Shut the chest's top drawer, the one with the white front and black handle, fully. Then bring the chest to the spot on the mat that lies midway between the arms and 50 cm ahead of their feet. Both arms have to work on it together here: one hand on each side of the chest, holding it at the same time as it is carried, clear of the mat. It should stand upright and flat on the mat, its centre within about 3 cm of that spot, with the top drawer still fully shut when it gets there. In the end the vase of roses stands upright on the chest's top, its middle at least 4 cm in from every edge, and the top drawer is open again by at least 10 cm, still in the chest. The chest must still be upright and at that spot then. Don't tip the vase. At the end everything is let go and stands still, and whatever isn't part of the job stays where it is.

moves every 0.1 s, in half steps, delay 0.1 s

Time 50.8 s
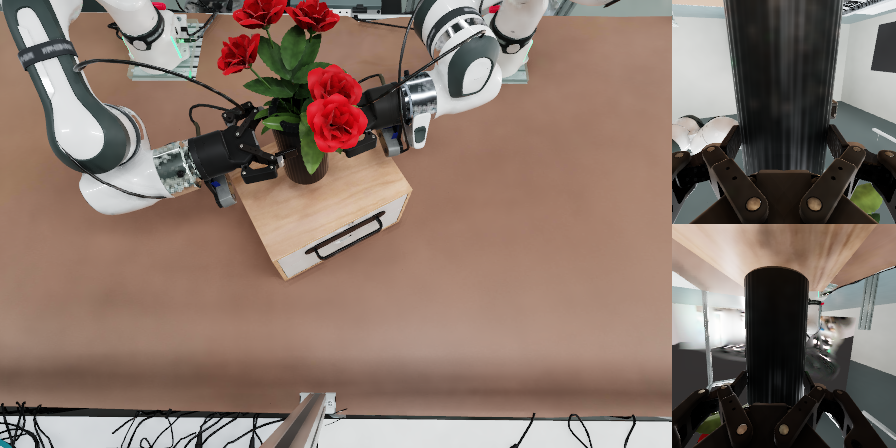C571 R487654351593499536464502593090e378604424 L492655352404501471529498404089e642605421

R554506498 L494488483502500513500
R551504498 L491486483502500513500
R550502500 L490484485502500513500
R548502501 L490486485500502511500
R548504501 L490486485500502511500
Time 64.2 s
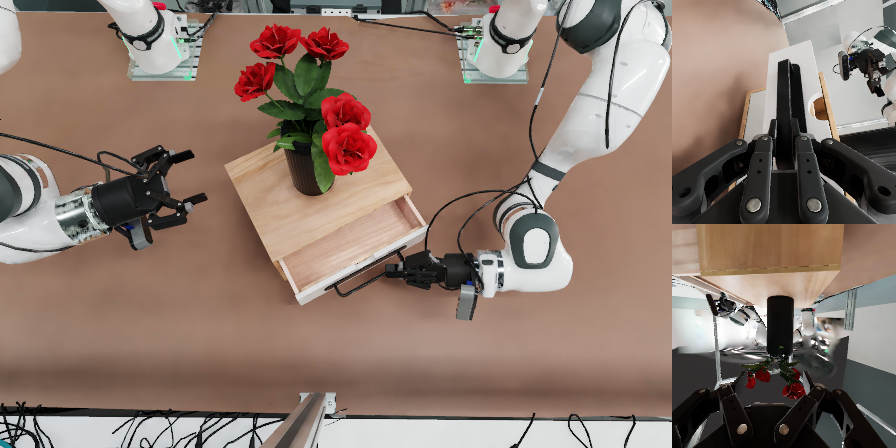C571 R447659332593500538462500593089e365614413 L534715298402517503484406530018e632644396

L521506454
L513506471
L504506487503504497515
L498506496501504496515
L500506500503504494536
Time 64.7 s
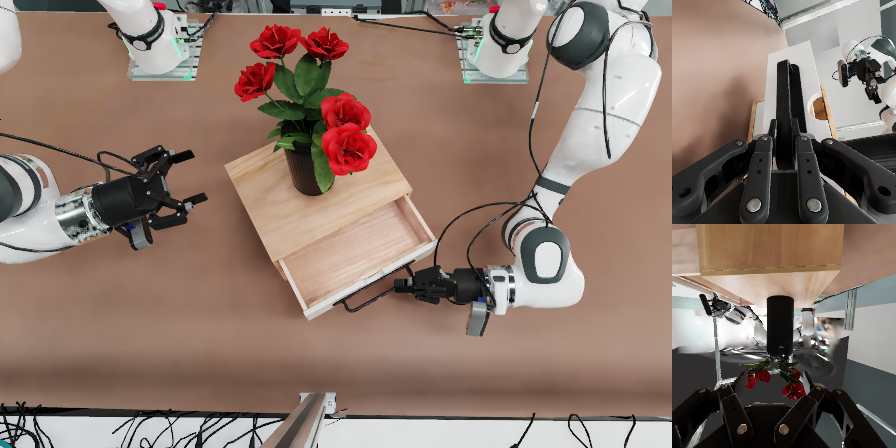C571 R447659332593500538462500593089e365614413 L538715292401516503485406531025e631651394

L501506501503504494529
L519504504503504494521
L537502504503504494512
L555498505503504494500
L570492508504506496500
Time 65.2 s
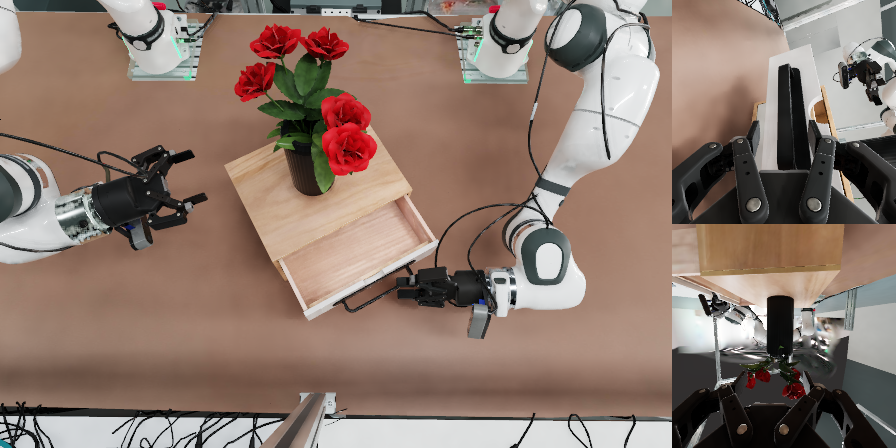C571 R447659332593500538462500593089e365614413 L539715290401517502485406531054e632651394

L577482512504506496500
L577472514504506496500
L576452516505506494500
L576436519504508493500
L564434522504508493500
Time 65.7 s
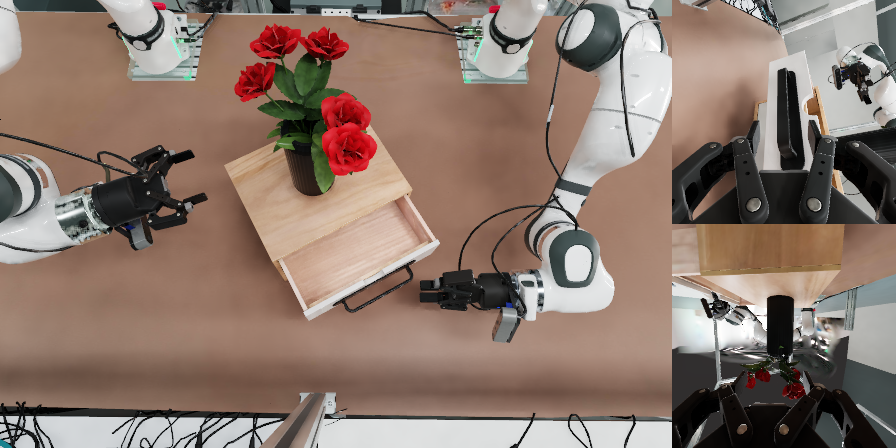C571 R447659332593500538462500593089e365614413 L551711288401515501486406531054e636650395

L557440523505508491500
L539466528505506491500
L524488530505506491500
L512502534507506493500
L508508535507506493500
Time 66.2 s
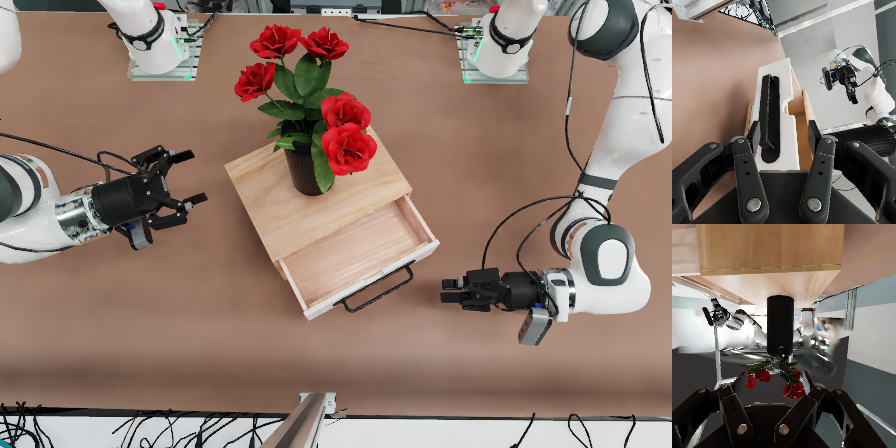C571 R447659332593500538462500593089e365614413 L558701287401516502486406532054e640645396

L508508532507506493500
L510504531505506494500
L509502528505506494500
L509500522504504496500
L506502514
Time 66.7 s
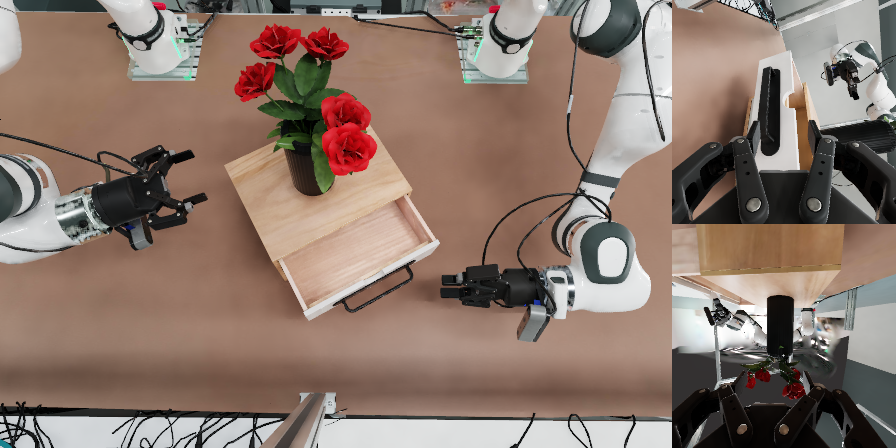C571 R447659332593500538462500593089e365614413 L559702290402517504485406530054e640644397

L502502507
L497504503
L496502499
L496502496
L497500494
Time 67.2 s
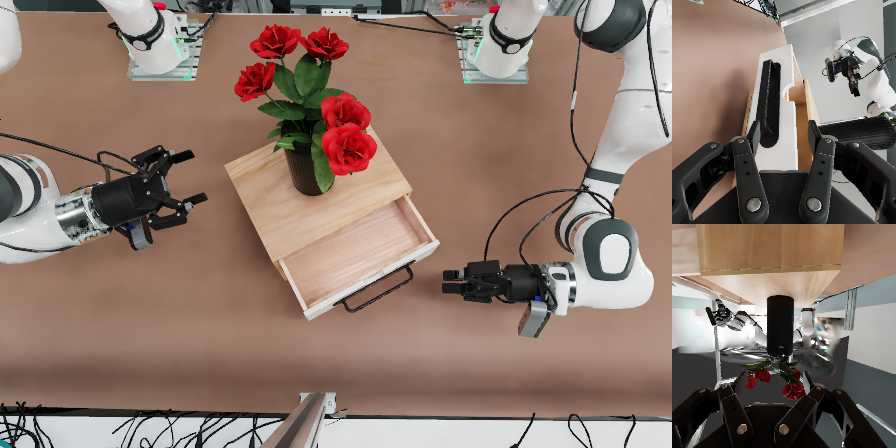C571 R447659332593500538462500593089e365614413 L560702292402519505484406529054e641642397

L497500494
L497500494
L497500494
L497500494
L497500494
L498500493
L498500493
L498500493
L498500493
L500500494
L500502494
L501502496
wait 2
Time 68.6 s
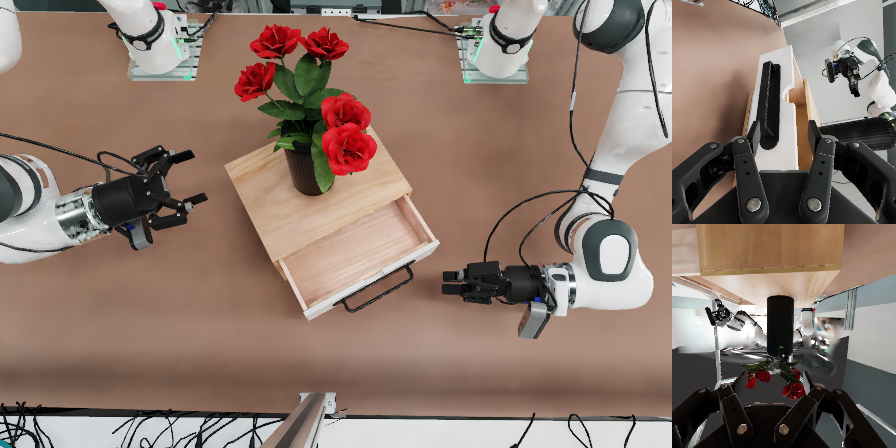C571 R447659332593500538462500593089e365614413 L559702291402518505484406529054e641642397

hold
hold
hold
hold
hold
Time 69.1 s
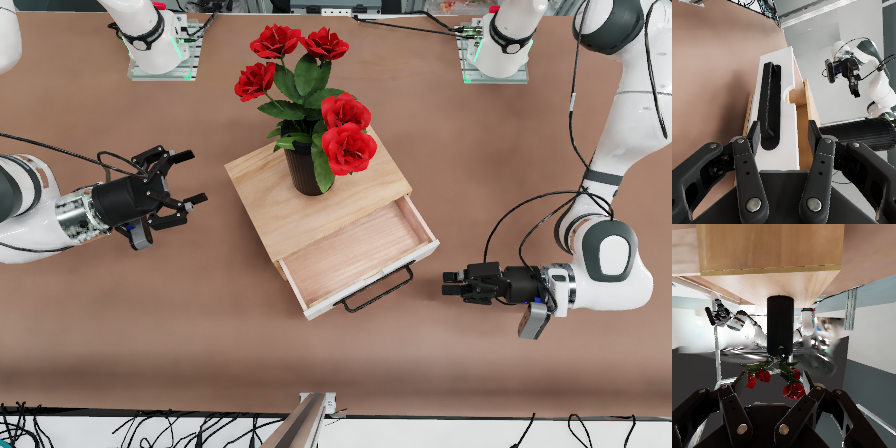C571 R447659332593500538462500593089e365614413 L559702291402518505484406530054e641643397

hold
hold
hold
hold
hold
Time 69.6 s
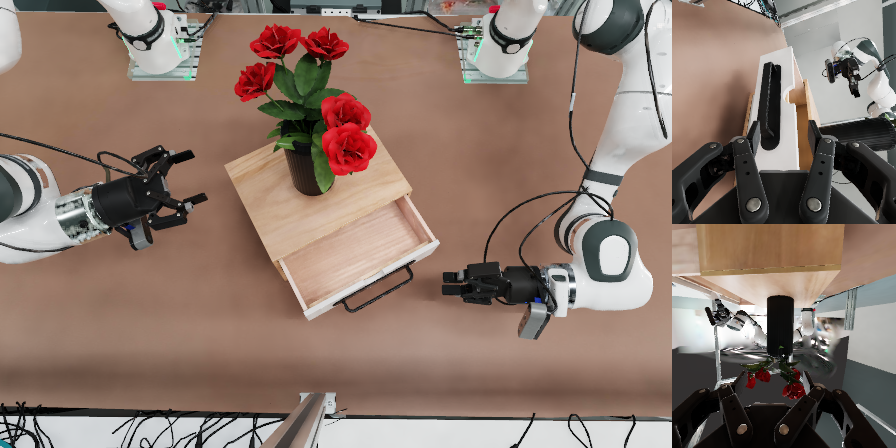C571 R447659332593500538462500593089e365614413 L559702291402518505484406530054e640643397

hold
hold
hold
hold
hold
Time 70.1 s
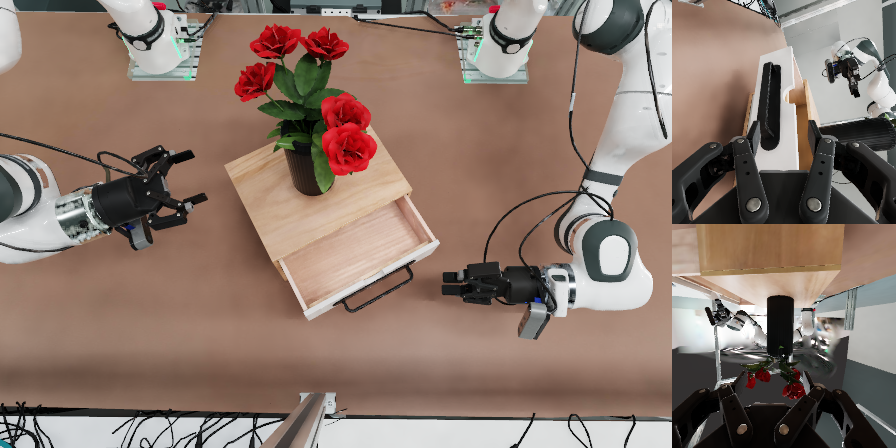C571 R447659332593500538462500593089e365614413 L559702291402518505484406530054e640643397

done
